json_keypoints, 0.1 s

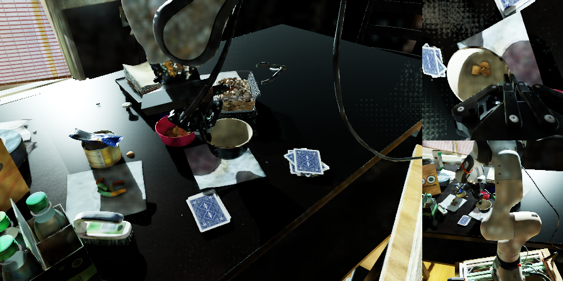R 538 81 80, -24 -17 -96, 84 46 -29, 5. Camera 204 509 480, 48 -64 -61, -81 -58 -3
{"arm": {"points": [566.6, 100.8, 194.6, 527.4, 75.0, 83.4, 548.4, 86.5, 76.2]}}

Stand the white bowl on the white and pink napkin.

{"arm": {"points": [578.7, 106.7, 176.2, 541.6, 85.9, 63.5, 558.5, 95.1, 58.0]}}
